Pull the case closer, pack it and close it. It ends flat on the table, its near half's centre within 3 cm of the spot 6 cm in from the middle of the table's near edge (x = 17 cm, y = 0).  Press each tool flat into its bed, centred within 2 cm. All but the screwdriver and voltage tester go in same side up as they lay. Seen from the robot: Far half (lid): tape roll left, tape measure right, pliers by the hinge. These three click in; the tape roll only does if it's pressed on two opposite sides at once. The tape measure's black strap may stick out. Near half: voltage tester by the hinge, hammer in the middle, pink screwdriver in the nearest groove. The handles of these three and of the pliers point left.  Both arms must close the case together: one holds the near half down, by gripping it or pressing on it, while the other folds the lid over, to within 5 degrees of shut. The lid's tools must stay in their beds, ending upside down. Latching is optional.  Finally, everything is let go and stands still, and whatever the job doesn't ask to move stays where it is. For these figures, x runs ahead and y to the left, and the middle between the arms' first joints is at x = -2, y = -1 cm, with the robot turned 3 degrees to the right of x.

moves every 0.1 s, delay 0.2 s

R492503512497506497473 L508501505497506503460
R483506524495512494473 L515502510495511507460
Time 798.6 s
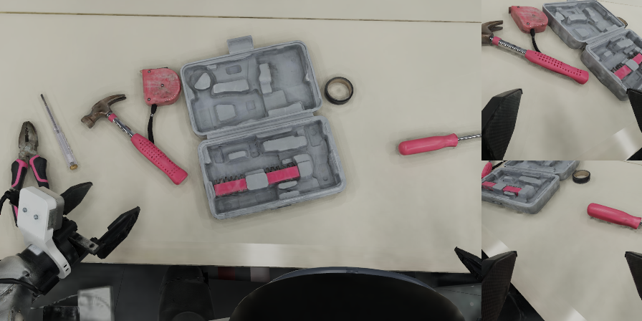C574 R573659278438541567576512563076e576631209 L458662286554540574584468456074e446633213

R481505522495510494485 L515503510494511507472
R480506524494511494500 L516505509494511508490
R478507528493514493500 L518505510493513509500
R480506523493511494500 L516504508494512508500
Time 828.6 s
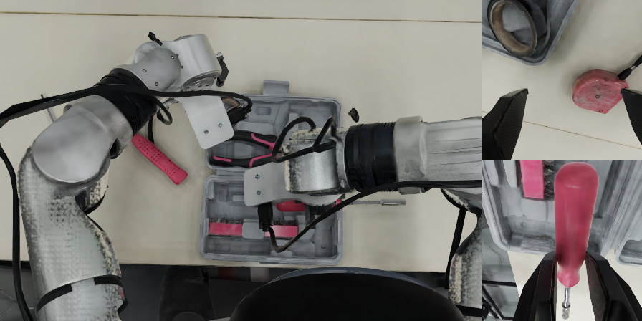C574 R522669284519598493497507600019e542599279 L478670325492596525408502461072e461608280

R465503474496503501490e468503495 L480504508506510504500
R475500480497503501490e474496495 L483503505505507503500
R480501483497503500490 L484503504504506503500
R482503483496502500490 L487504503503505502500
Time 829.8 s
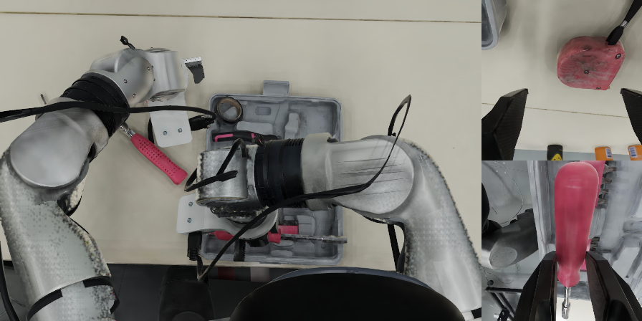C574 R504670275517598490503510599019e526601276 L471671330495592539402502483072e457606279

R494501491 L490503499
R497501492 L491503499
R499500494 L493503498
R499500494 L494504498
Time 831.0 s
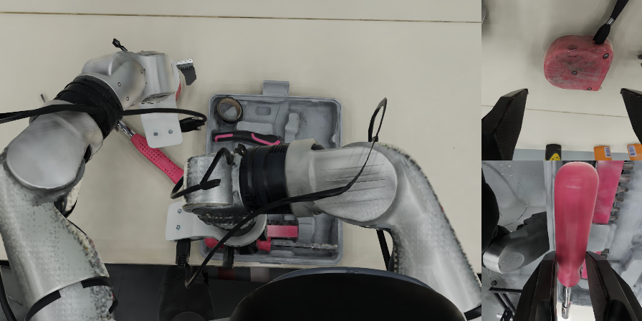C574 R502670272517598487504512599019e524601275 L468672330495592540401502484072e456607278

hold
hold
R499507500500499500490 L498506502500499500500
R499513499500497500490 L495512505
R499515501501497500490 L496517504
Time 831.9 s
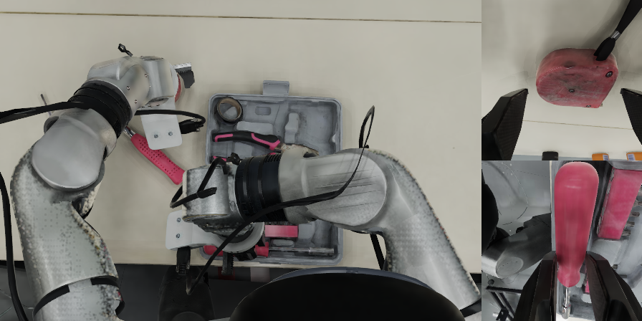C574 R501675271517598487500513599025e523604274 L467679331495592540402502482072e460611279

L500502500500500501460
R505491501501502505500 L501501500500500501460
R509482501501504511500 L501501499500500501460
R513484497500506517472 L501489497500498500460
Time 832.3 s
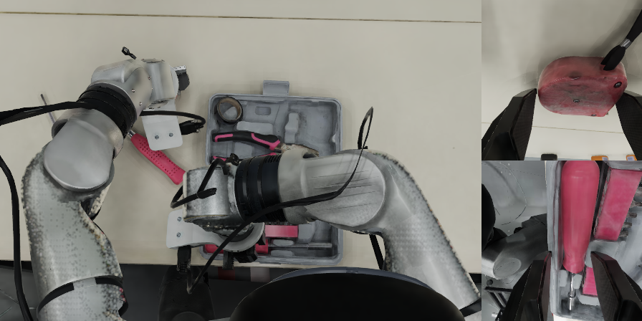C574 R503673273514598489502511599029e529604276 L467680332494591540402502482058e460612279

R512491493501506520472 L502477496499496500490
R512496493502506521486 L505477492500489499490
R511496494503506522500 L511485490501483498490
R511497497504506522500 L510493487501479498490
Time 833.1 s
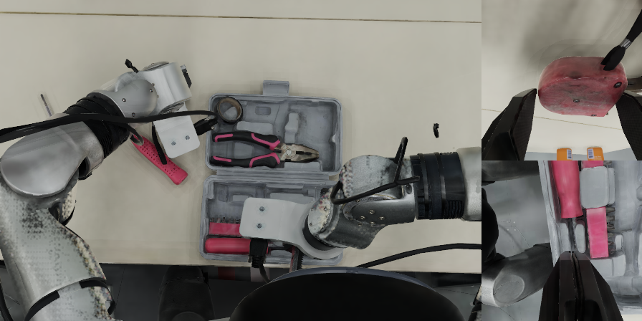C574 R516671271467594498520509598000e568607270 L467674324478591535414499449058e455611277

R510495501508504523500 L507517493501487498490
R510495501509504523500 L505516497501493499490
R510495500509503523500 L502509501501496499490
R510495500509503523500 L501503502501499499515
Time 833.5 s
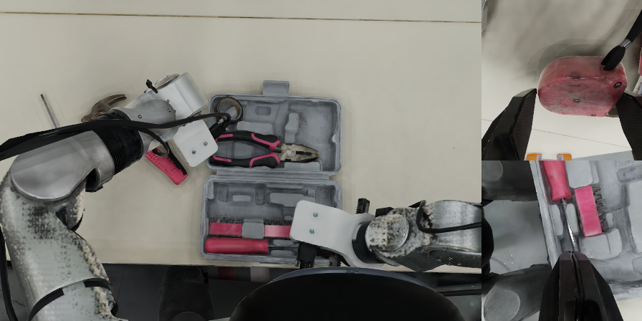C574 R522670271445583510527506596000e582608256 L468679321474591532422500437058e456614276

R511495501510503522500 L503502501500500499515
R513496501510504522500 L504500500500501499513
R515496500510505522500 L503500500
R513496500509504518500 L503488500499499499500
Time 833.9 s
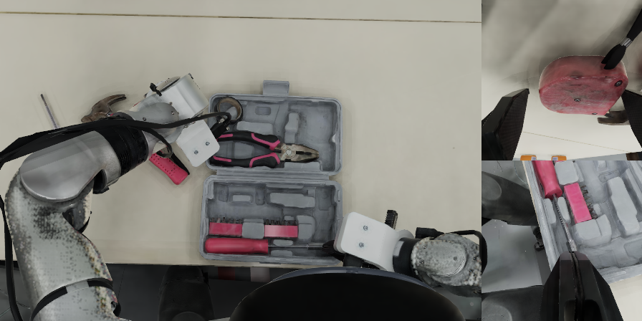C574 R528670271427564523533504594000e588608244 L468680321474591532423500436072e456614276

R511496500507503513500 L502479500498497498500
R508496499505502510500 L504475500498496497500
R505498497503501508500 L505480500498498497500
R503498496502500507500 L505485499496492494500
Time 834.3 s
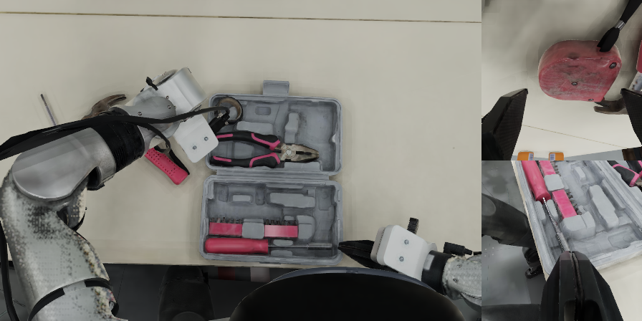C574 R532669272420550532537500593000e589610240 L467674322474592530425500434073e455612277

R503499496501500506500 L504487499494486492500
R502500495500500504500 L504490500493482489500
R501500496 L505492500493482488500
R499500496 L505495500493481488500
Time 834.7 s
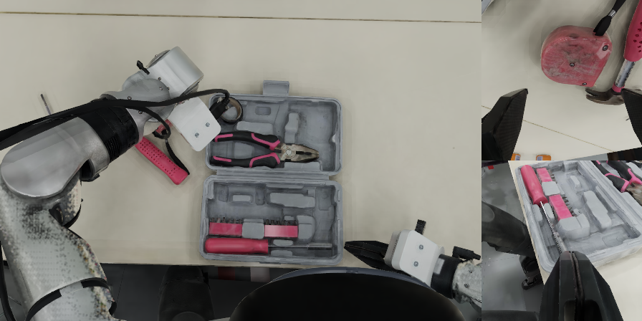C574 R533669272417545534537499593000e589612240 L467670321477596519437500422073e456610277

R499500495 L505495501494481488500
R499500495 L505496501495481487500
R499500495 L504496501496481487500
R499500495 L505497501496481486500
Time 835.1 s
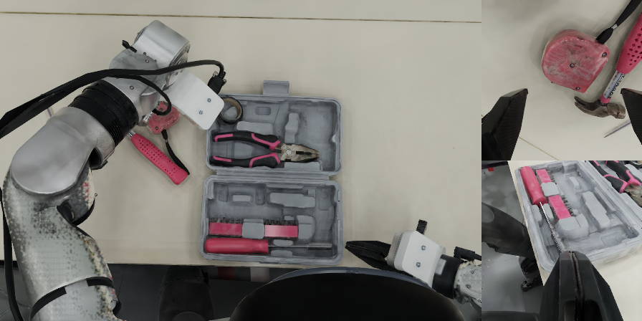C574 R533669272417545534537499593000e589612240 L468669321485599508454500411073e458611278

R499500497 L505498501496481486500
L504499500497481486500
L504500500498481486500
L504500500499481486500
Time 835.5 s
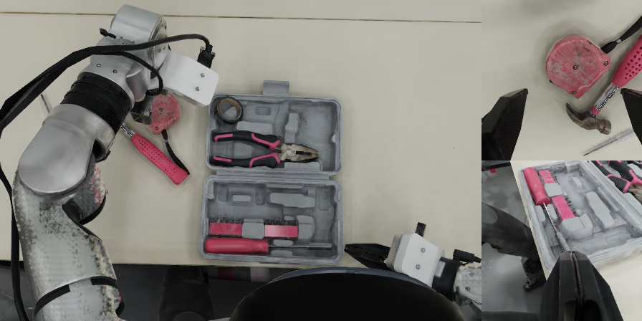C574 R533669271417544533537501593000e589612239 L468669321501600501479501402073e459612278

L503499501499481486500
L504499501500481486500
L503499502501481486500
L504500502502481486500
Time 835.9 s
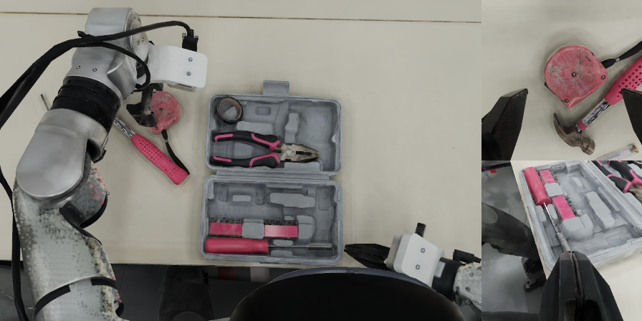C574 R533669271417544533537501593000e589612239 L469669321514599501500501400073e457613278

L505499503503482486500
L505499503504481486500
L505499504505481486500
L506498504506482486500
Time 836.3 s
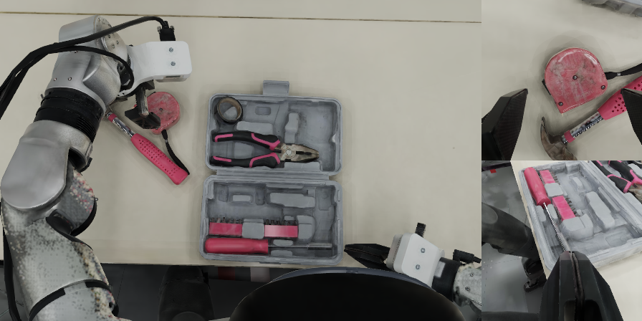C574 R533669271417544533537501593000e589612239 L468671321528596508525500403073e453615275

L506497504506482487500
L505497504507482487500
L506497504508482487500
L506496505509482488500
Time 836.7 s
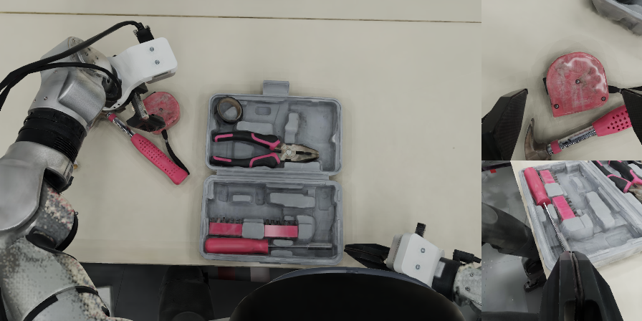C574 R533669271417544533537501593000e589612239 L468672321539589522549500413073e447618269

L506495506510482488500
L505493506507488492500
L504492505504495495500
L503493505503499498500
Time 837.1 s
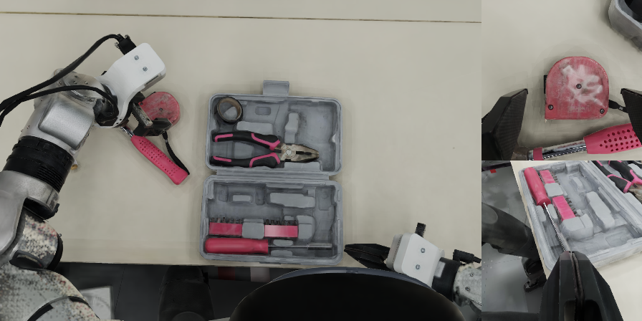C574 R533669271417544533537501593000e589612239 L468673322542583536564500424073e444621265

L502494503
L502495503
L503496501
L502498501
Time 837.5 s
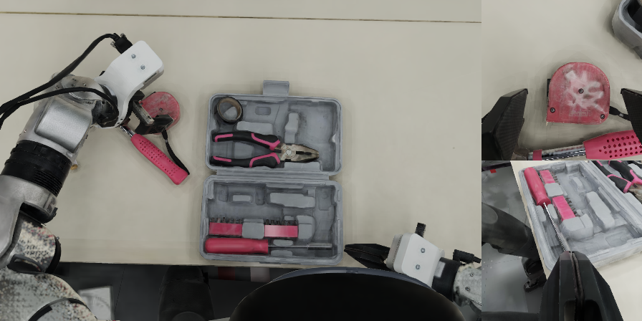C574 R533669271417544533537501593000e589612239 L469672323543582538565501424073e444621264

L502498500
hold
hold
hold
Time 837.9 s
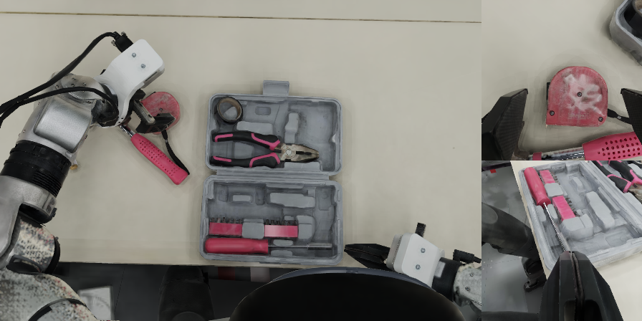C574 R533669271417544533537501593000e589612239 L469671323543582538565501424073e443621264

hold
Le497486505
Le496474509
L501503498
L501507496
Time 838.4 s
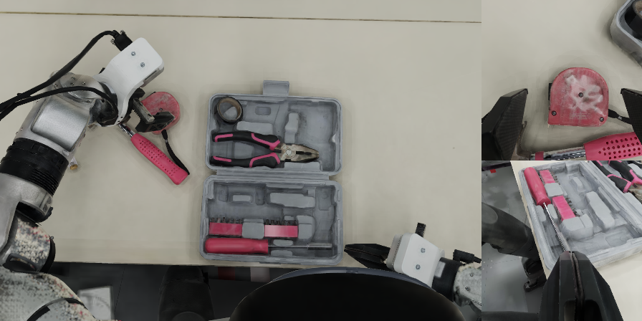C574 R533669271417544533537501593000e589612239 L470670323543581539564502423073e443618265

L498501501
L495494507
L495493507503499501500
L497495505
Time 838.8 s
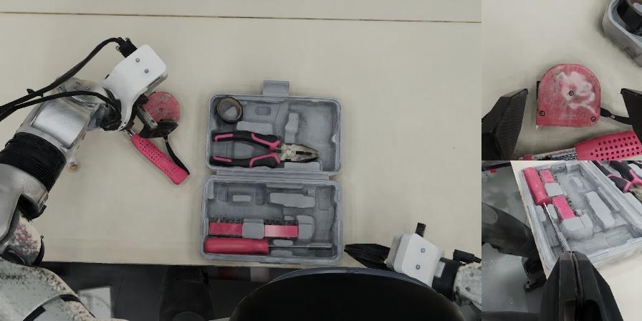C574 R533669271417544533537501593000e589612239 L470673321544582536564500423073e443616266

L498497503
L498498502
L499498501
hold
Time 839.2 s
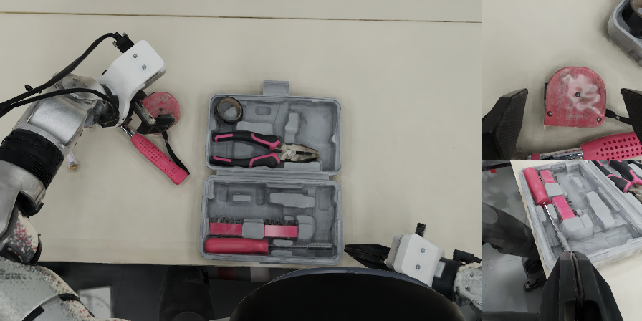C574 R533669271417544533537501593000e589612239 L469671323543582538565501424073e442615266

hold
hold
hold
hold
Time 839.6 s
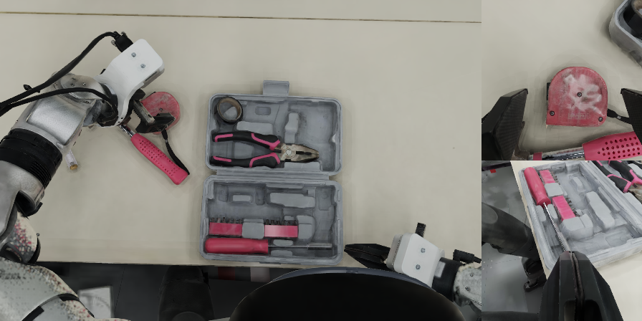C574 R533669271417544533537501593000e589612239 L469672322543582538565501424073e443615266

L500506497
L499511495500501500500
L500516496
L500519498
L500517499
L498514498
L499509498499501501460
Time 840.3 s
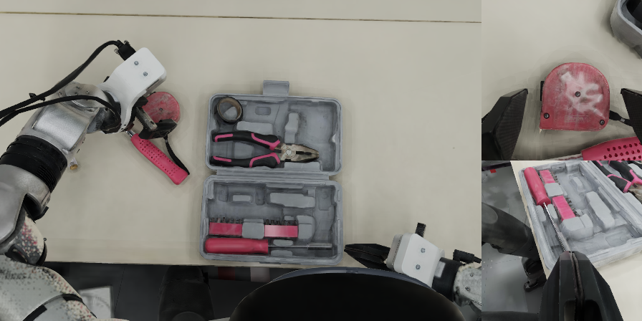C574 R533669271417544533537501593000e589612239 L469676322544581538565501424073e443617266

L500506497499501501460
L500504497499501501460
L500504497499501501460
L500484497499500501460
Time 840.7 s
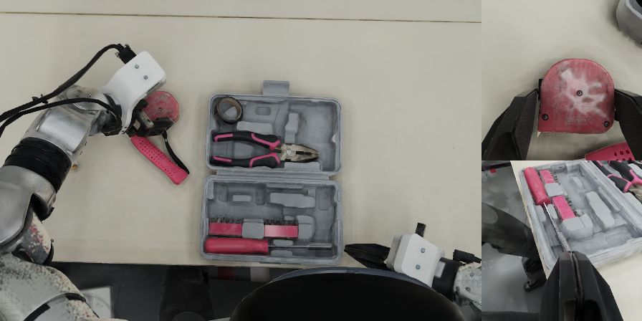C574 R533669271417544533537501593000e589612239 L469678322544581538565501424056e444617266

L501464498499500501460
L517463498500494500490
L535473499500489497490
L536485496499489497490
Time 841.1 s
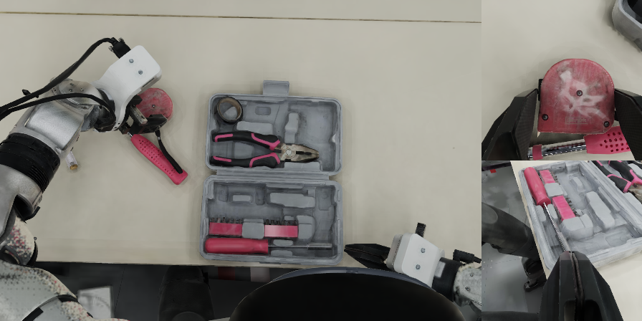C574 R533669271417544533537501593000e589612239 L471669322540582540568503427056e442614266

L535489498500487498490
L540493499501485499490
L539495498500485498490
L537496497499484499490
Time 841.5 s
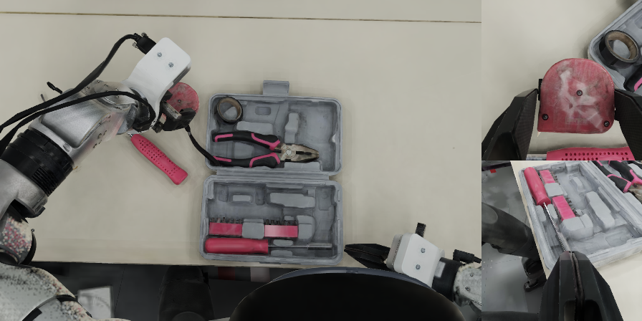C574 R533669271417544533537501593000e589612239 L484666320534582546579502439056e444615267

L537496499500483499490
L537497498500485498490
L534498498500484499490
L536498498501483499490
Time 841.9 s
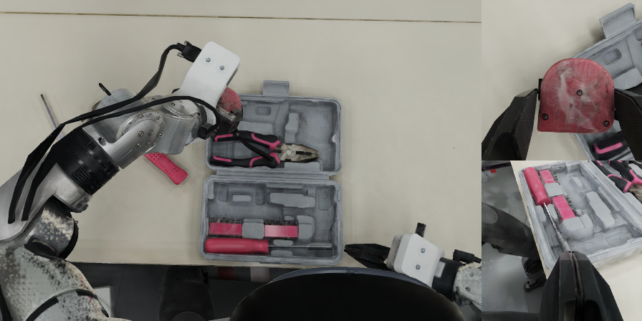C574 R533669271417544533537501593000e589612239 L495666319525582551588502453056e451621270

L534499499500484498490
L532500499500483499490
L532501500500483499490
L533500499501485499490e540515499
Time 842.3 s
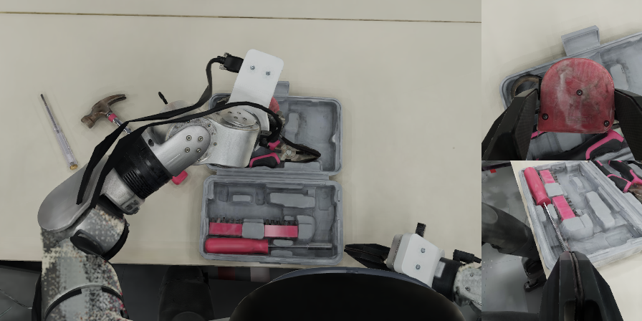C574 R533669271417544533537501593000e589612239 L509667318514582555596502473056e464628272

L519499501501490500490e527511497
L514498502502491500490
L512499502502492501490
L518500499501493499490
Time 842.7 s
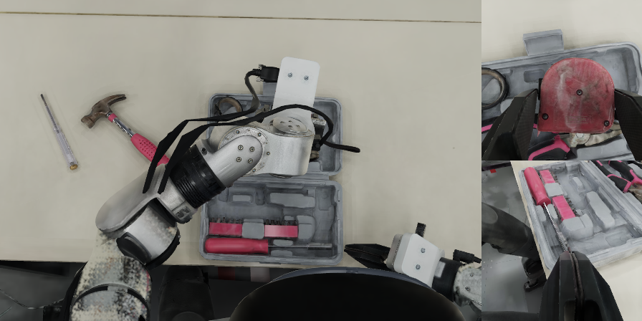C574 R533669271417544533537501593000e589612239 L516667317507582556599502485056e473632271

L515499500501494500490
L513498500501495500490
L512498500501496500490
L512498500502497500490
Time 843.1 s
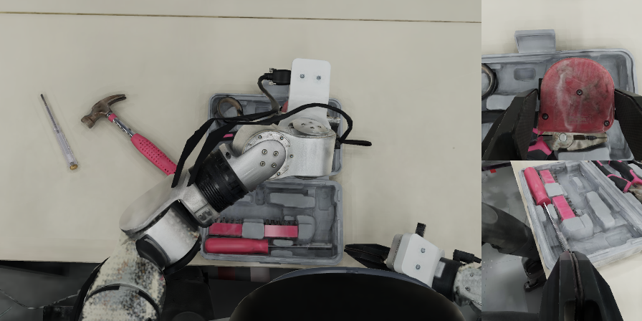C574 R533669271417544533537501593000e589612239 L521668317502583556600502494056e479632271

L513498500502498500490
L513498499502498500490
L510498499
L507497499
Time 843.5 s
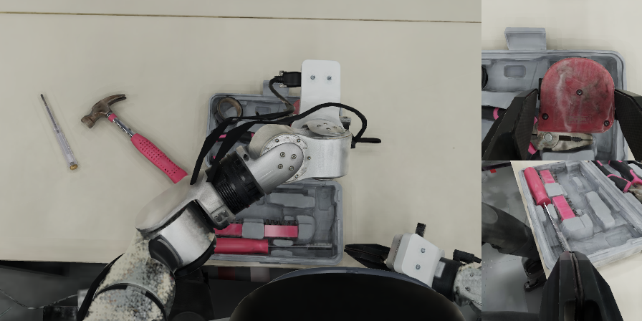C574 R533669271417544533537501593000e589612239 L523668317500583556600502498056e482632270

L506497500
L506496499
L506496499
L507496499
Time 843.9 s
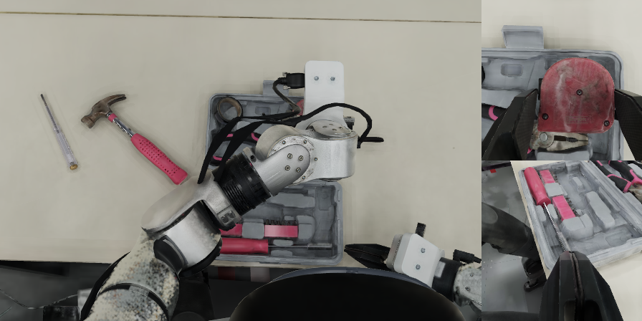C574 R533669271417544533537501593000e589612239 L524669317498583556600502500056e483632270

L505497499
L503498500
L502499500
hold
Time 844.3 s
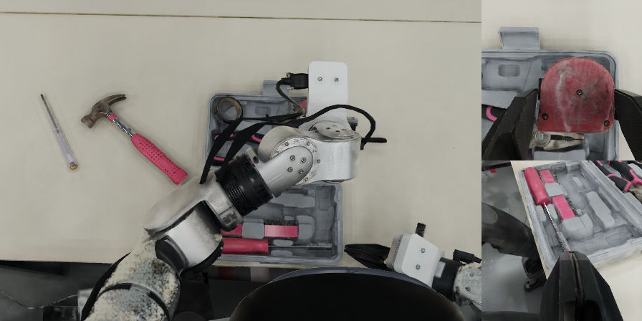C574 R533669271417544533537501593000e589612239 L525668316499582557600502498056e484632270

hold
L503509501
L505517503500501500490
L503518502
L499515502
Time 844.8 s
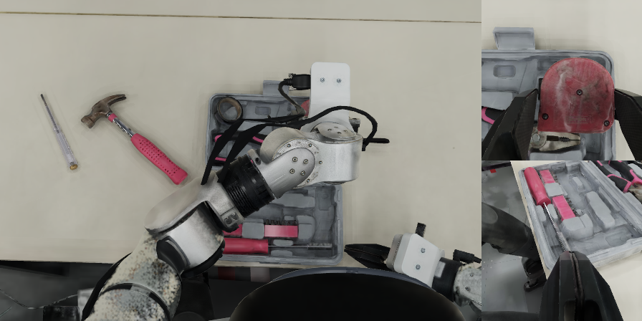C574 R533669271417544533537501593000e589612239 L527671317501582557600501497056e485632270

L499508501500500500514
L499506499499500500510
L499502499499500500508
L498499499
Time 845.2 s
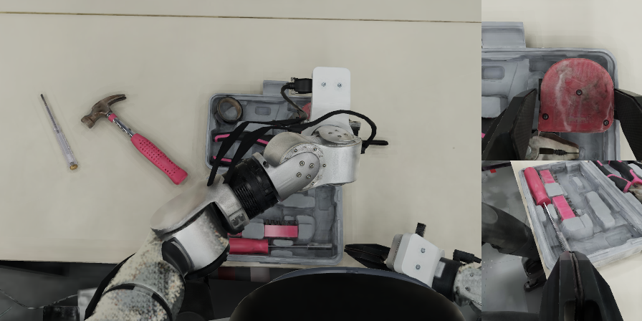C574 R533669271417544533537501593000e589612239 L527673317501581558600501497066e485632270

L498496498
L498493499
L498495499499499500460
L499499498499499500460
